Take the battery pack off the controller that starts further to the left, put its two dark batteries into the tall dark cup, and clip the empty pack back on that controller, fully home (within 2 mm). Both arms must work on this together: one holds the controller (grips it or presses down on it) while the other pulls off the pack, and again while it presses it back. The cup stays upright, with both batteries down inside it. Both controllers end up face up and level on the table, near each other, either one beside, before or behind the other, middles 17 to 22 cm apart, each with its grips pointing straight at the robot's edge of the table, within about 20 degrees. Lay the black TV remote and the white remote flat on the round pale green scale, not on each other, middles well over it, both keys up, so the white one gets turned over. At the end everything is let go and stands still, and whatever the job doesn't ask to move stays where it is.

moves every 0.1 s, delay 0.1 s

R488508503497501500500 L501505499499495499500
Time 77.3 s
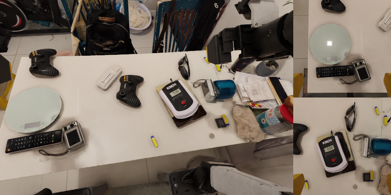C562 R558564316493587549599499517094 L425568295495590543598497518094

R476517506495503500500 L502509497498490497500
R467524509492504500500 L503513496498486496500
R477519508494506500500 L502509497499489497500
R479518509495507499500 L502507497500488498495
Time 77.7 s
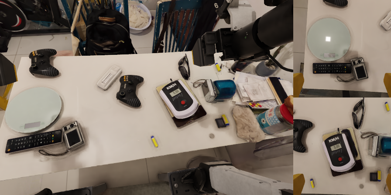C562 R550569317491590543598501518094 L425572294495592539596494527094

R475518509495508499500 L503507496501486498495
R468523511493507499500 L504509495500484498500
R477519509495507499500 L502505496501487498500
R478519509495508499500 L501505497501487498500
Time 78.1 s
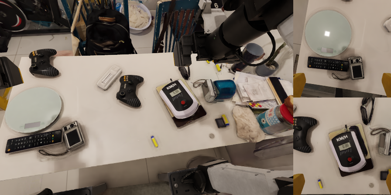C562 R541576320493593536599501514094 L426576293493593535592492539090

R475518509495508499500 L502507497501486498500
R468522511494507500500 L504509496500485498500
R475515511496506500500 L503506496501487499500
R474512512498506500500 L502506496501486499494
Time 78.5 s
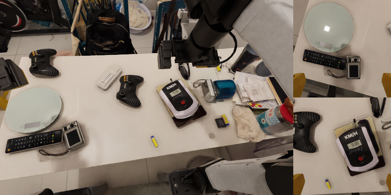C562 R532585322496596526600501509094 L426580292491595531586491551090

R470510513498506500500 L501507496501485498494
R464513514497506500500 L502509496500484497500
R473510512498506501500 L502506497501488498500
R473510512498506501500 L502506497501487499500
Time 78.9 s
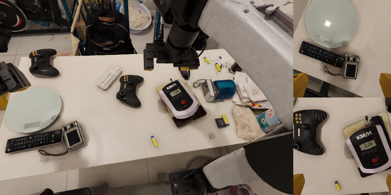C562 R523592324498598519600501506094 L426583291490596527578490562084

R469510513498506501500 L502508497500486499500
R462515513496505501500 L503510496500484498500
R471513508496504500500 L502507497501487499500
R471513508496505501500 L502507497501487498495
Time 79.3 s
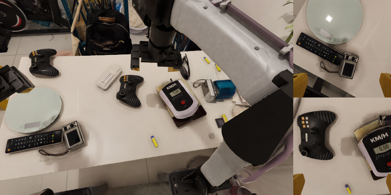C562 R514598328500599514600500501094 L427587290490597523568490572084

R467512509496505502500 L502508497501486498495
R460516510495505502500 L502510497500485498500
R468514507495504502500 L502507498500488499500
R468515506495504502500 L502507498500487499500
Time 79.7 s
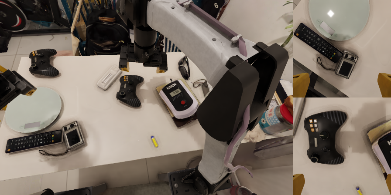C562 R505604331501600508600499497094 L427590289490597520558490581080

R466515508495505502500 L502510497500486498500
R460520509494505503500 L502514496499484498500
R469517505495504502500 L502510498500488499500
R479523502497503502500 L502511498499485498495
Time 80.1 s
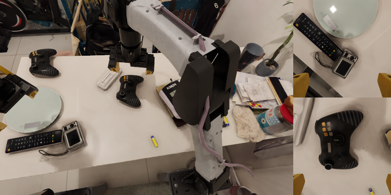C562 R496611334501600501600499493094 L428594287490598516546490588080

R486528502500502502500 L503515497498481497495
R490524501 L503514497498484497500
R495515495 L503517497498482497500
R494505496 L504519497497480496500
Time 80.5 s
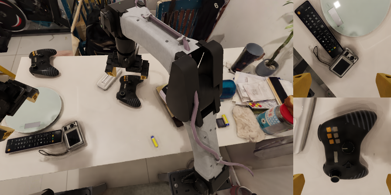C562 R493619335501600499600499490094 L428598286491599512531491595076

R494503498 L505523495496476495494
R494503498 L506524495496475494494
R494503498 L507524495497474493495
R495502498 L508524495497473493500
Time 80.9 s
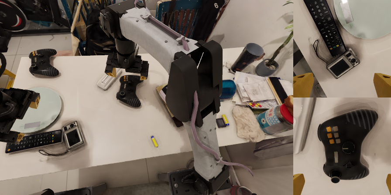C562 R493619334500600499600500490094 L429604284493600506509495599070

R497502498 L507524495496473492500
R499502499 L506524495496472492500
R500502500 L505523498498480494500
L503521498499487496500
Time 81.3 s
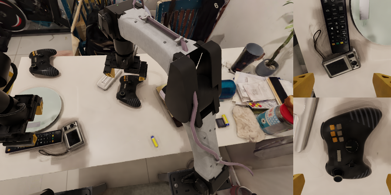C562 R492619334500600499600500491094 L430612282498600501484499599068

L502518499499493498500
L501515498499496498500
L501513499499497499500
L501512499
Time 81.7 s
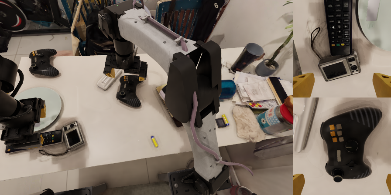C562 R492619334500600499600500491094 L431617281500600500478500597068

L501512499
L501512499
L501510499
L501508499
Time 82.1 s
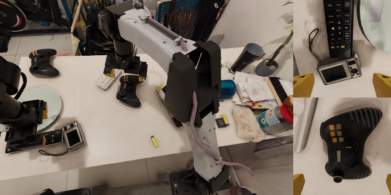C562 R492619334500600499600500491094 L431620281500600500476500597068

L501505499
L501504499
L501504500
L501504500
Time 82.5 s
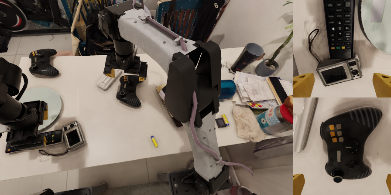C562 R492619334500600499600500491094 L431620281500600500476500597068

L501503500
hold
hold
hold
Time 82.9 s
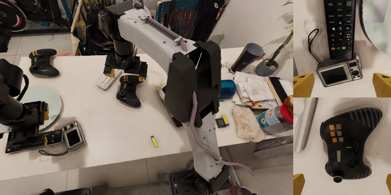C562 R492619334500600499600500491094 L431621281501600499476501597068

hold
R501515499 L500515499
R502530498 L500530497
R504530494 L501531494
R505528493 L501532493
R503529496 L500534496
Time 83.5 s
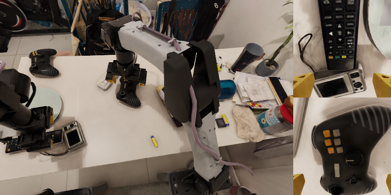C562 R492630334500600499600500491094 L431630281500600500476500597068

R503522495 L501528495
R503515496 L501521494
R501512499 L500516498
R501508499 L500510499
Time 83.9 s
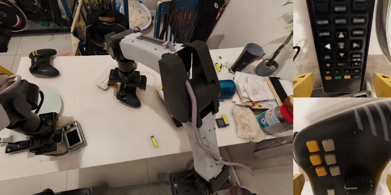C562 R492639333500600499600500491094 L431640280501600500476500597068

R501503499 L500504498
L500500500500499500495
L499500500501499500495
hold
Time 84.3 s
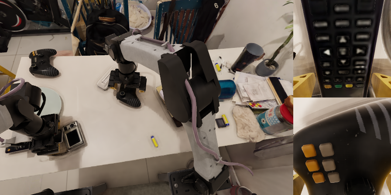C562 R492640333500600499600500491094 L431642280501600499475501597065

hold
L499498501
L499498501
R501501499499500500495 L499498501
R501501499499500500495 L499498501
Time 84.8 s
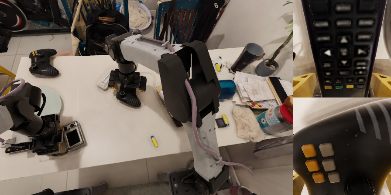C562 R492640333500600499600500491093 L431642279501600499475501597064

hold
hold
hold
hold
R500500500500500500494 L500499501500500500491
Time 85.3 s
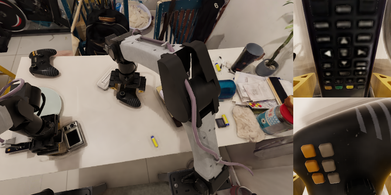C562 R492640332500600499600500491090 L431642279501600500475501597064

R500500500500500500494 L500499501500500500491
hold
hold
hold
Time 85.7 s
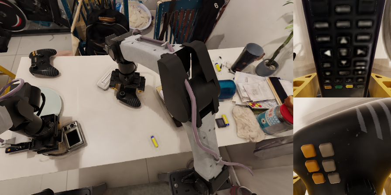C562 R492640332500600499600500491085 L431642279501600500475501597055

hold
R501500500500500500460 L500500501500500500460
R501500500500500500460 L500500501500500500460
R500500500500500500460 L500500501500500500460
R500500500500500500460 L500500501500500500460
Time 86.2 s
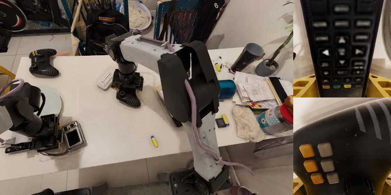C562 R492640332500600499600500491068 L431642279501600500475500597047

R500500500500500500460 L500500501500500500460
R502486500500504500490 L500499501
R503473500500507500490 L500500501
R502472501501512501490 L500485500
R497473507504515503490 L500470497
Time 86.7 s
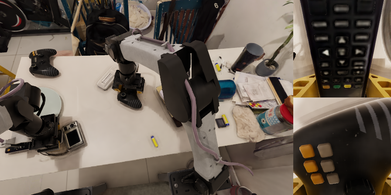C562 R494640330503600495599497488068 L431641279501600499475501597047

R495474510507518504490 L500458497
R495473510507515504490 L498466502504500502490
R496472509507518504490 L493473504504506501490
R498471508507522504490 L490478502501512501490
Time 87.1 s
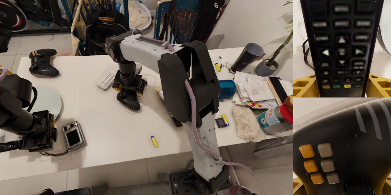C562 R495639329503600494597495474068 L431631279502600500475501597047

R500470507507526504490 L485482505501520501490
R503470505507529504490 L483486509502526501490
R504470505507530504490 L481491508501530501490
R505470506507531504490 L481496506498532501490
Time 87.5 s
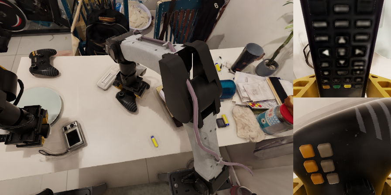C562 R496639328504600493588493454068 L427625281501600502489498599047

R505472507508531504490 L481498506498533500490
R506473507508531504490 L481498507498533500490
R505474507507531503490 L481498506498533501490
R505475507507531503490 L482499507498534501490
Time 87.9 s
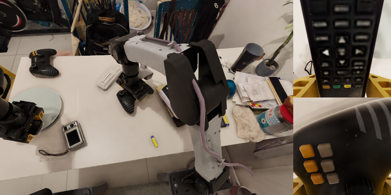C562 R499638327504600493572493431068 L422623285502600502516498599047

R505477507508531503490 L481501506498534500490
R505477506508532503490 L480502505498534500490
R505477508508532504490 L481503504498533500490
R505477509508532503490 L481504504499533501490
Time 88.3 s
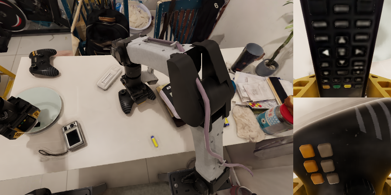C562 R502639326504600493549492413068 L416623287502600501544498590047

R505484508508529503490 L481505505499533501490
R505490507507526503490 L481505504499533501490
R503494507507518503490 L481506506499534501490
R504499508506512502490 L481506506500534501490
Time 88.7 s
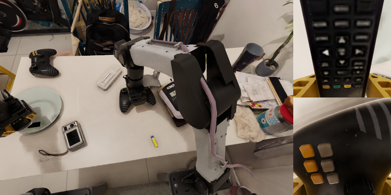C562 R503640325502600495526495404068 L412625288503600499568499573047

R505498509505507501490 L484512506500527501490
R506497507504505500490 L488516504500520501490
R506497507503504499490 L492517503499514501490
R506496507503504499490 L495516499498510500490
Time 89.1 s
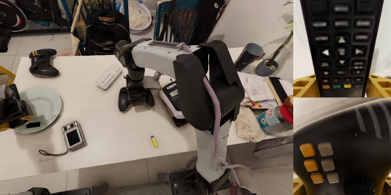C562 R503640325499600497521497402068 L408628291502600500583498556047

R506496507503503499490 L496516496498508500490
R506496507503503499490 L497514495498506500490
R506496507503503498490 L500515493497504499490
R505496506503502498490 L502517492496503499490
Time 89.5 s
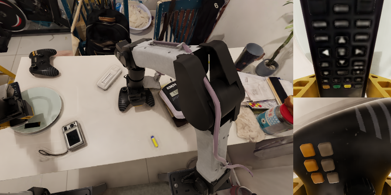C562 R503640326499600497520497402068 L406630292501600502586498551047

R504496505503501498490 L502519492496502499490
R504496505503500498490 L502518492496502499490
R504497505503500498490 L502515492496502499490
R503497504503500499490 L502512492497502499490
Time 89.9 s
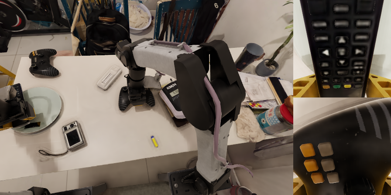C562 R503640326499600497519498402068 L406632292502600501586498551047

R503497504503500499490 L502510492497502499490
R503497504 L502510492497502499490
R502498502 L502509492497502499490
L502509492497502499490
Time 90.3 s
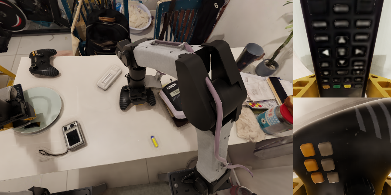C562 R504640327500600500518499402068 L406633292502600501586498551047

L501507493497502499490
L500505496
R498499499 L500502498
R498499499
